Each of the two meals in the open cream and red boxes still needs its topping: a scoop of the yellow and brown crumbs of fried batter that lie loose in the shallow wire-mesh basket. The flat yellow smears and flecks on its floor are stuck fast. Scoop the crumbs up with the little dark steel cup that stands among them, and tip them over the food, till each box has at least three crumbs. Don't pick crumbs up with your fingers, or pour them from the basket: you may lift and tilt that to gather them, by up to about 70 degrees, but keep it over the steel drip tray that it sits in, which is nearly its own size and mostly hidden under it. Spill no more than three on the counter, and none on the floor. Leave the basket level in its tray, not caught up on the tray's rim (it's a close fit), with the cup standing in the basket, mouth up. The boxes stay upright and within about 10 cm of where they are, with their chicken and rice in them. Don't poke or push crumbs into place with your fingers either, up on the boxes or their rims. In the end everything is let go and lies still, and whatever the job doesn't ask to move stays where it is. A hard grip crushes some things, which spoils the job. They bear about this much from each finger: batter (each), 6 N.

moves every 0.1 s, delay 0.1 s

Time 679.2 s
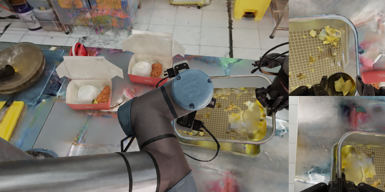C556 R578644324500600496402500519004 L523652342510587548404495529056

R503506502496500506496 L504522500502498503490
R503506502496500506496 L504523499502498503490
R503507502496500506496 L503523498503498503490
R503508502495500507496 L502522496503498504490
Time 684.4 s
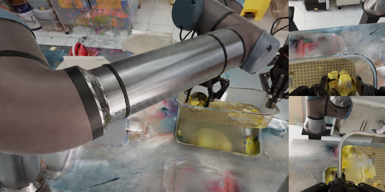C556 R582651332461564434409481536004 L527646335480588456407497536056

R499510495509501501496 L508493503497491500490
R499509495508500501496 L507493503498492499490
R499507496507500500496 L505493503499493499490
R499506496507500500496 L505493503499494499490
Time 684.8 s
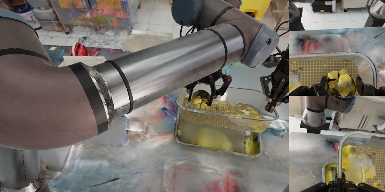C556 R582654331459569440409477535004 L529645335484586453404498529056

R499505497506500500496 L504493504500495499490
R499505497506500500496 L504493504500496499490
R499504497505500500496 L503494503500496499490
R499503498504500500496 L503494503501497499490
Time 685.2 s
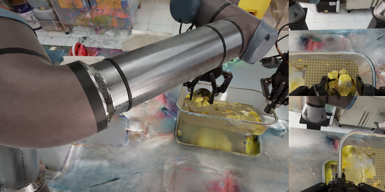C556 R582655330459572443409475534004 L530643336486586452403498525056

R499503498503500500496 L502494503501497499490
R499502498 L502494503
R499502498503500500496 L501493503
R499501498 L501493503501498499490
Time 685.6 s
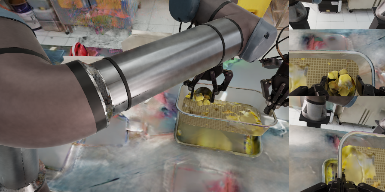C556 R582656330459573445409474533004 L530643337487587452403498523056

R499501498 L501494503
R499501498503500500496 L501494503501498499490
R499501498 L501494503
R499501499 L501494502501499498490
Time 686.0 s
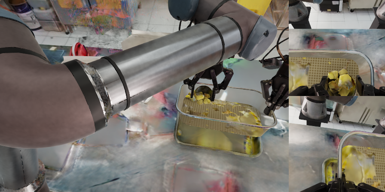C556 R582656329459574447409474533004 L531642337488587452402499522056

R499501499502500499496 L501494502502499498490
L501494502
R499501499502500499496 L500494502
L500495502501498499490
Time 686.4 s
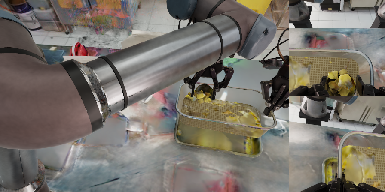C556 R581656329460575448409474532004 L531641338489588453402500521056

L500496502
L500496501
L500497501
L499497500
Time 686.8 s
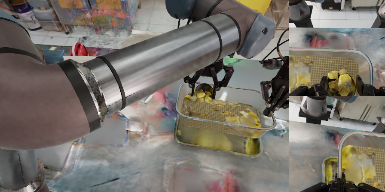C556 R581657329460576449409474532004 L531640338490588454402500520056

L499498500
hold
hold
hold
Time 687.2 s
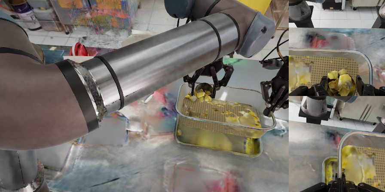C556 R581656329460576449409474532004 L531640338491588454402500520056

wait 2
L494504520501501500490
L472514569502501500490
L437528630503502499490
L440528620503502500490
L450523594
L423531613
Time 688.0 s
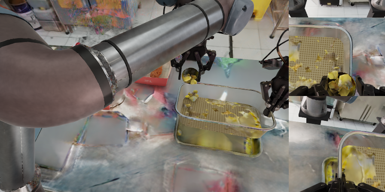C556 R581657329460576449409474532004 L519645363491589456402500521056

L438524586
L409532607501502500490
L427526581
L427525574
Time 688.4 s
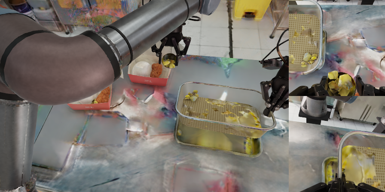C556 R581656329460576449409474532004 L502651386491590457402500522056

L448518549
L466512531
L481508517
L491505509
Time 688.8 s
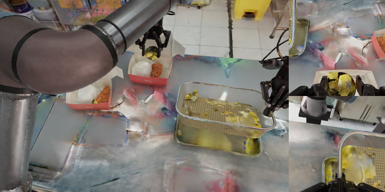C556 R581656329460576449409474532004 L490654397490590458403500523056

L496503504
L498503502
L499502501
hold
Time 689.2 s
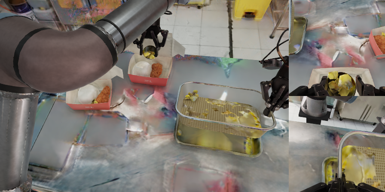C556 R581656329460576449409474532004 L489655398490590457403500523056

hold
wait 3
R500502500502500500496 L501500500502500499490
R500503499504499499496 L501501501505500499490
R500507498508498498496 L502503504512500497490
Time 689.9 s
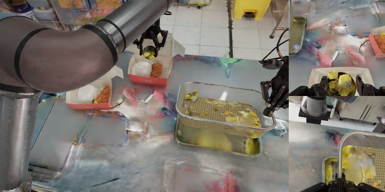C556 R581657329460576449409474532004 L489656398490590458403500523056

R499510496512498497496 L502503507518500496490
R498514495516498496496 L503506509524500494490
R498517494519498495496 L503507510528500493490
R498519494521498495496 L503509511530500492490
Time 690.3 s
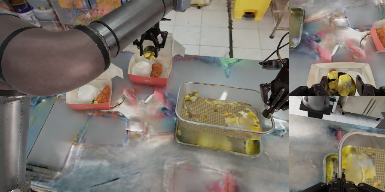C556 R581659329463581455408473528004 L489657400493595470403500523056

R498520493521499495496 L503509511531500492490
R499516495516499497496 L502506508524500494490
R500515495513500497496 L502506507523500494490
R501515496511500497496 L502506506522500495490
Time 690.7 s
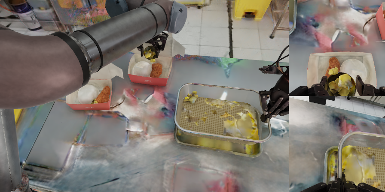C556 R581664327466589470406472522004 L490660403499600495403500523056

R501513496509500497496 L502505506520500495490
R502513497506500498496 L502505505521500495490
R503512497504500498496 L501504504521500495490
R503511498 L501503503520500495490
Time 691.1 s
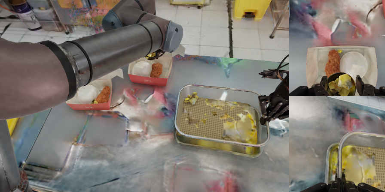C556 R581667327468592476406473520004 L490662404503599513403500523056

R503511498 L501502502521500495490
R503510498500501499496 L501502501521500495490
R502510498 L501501501521500495490
R502509498 L500501500516500496490
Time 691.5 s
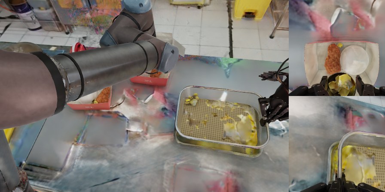C556 R582669327469593478406474520004 L490663405507595530403500523056

R501508498 L500501500517500495490
R500508498 L500501500517500495490
R500508498 L500501500518500495490
R500507498 L500501500520500495490
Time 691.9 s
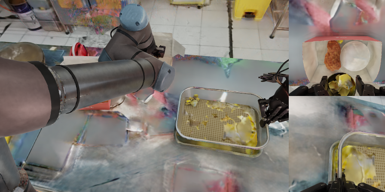C556 R582670327470593478406474521004 L490663405510590543403500523056

R500506498 L500501499520500495490
R500505499 L500501499519500495490
R500504499 L500502499518500496490
R499503499 L500503499517500496490
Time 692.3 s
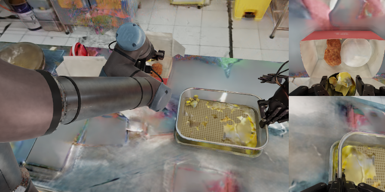C556 R583672327470593478406474521004 L490663405514581557403500523056

R499502499 L500503499514500497490
R499502498 L500503500514500497490
L500503500513500497490
L501503500511500497490
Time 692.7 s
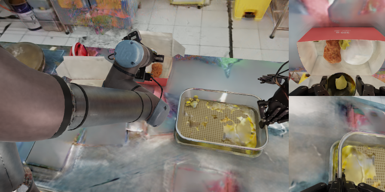C556 R582672326469592477406474521004 L490664405516573567403500523056

L501503500511500497490
L501503500512500497490
L501503500511500498490
L500503500511500498490
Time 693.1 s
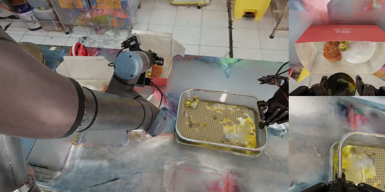C556 R582672326469592477406474521004 L490665405517565574403500523056

L500503501512500497490
L500502501510500498490
L500502501508500498490
L501502500507500498490
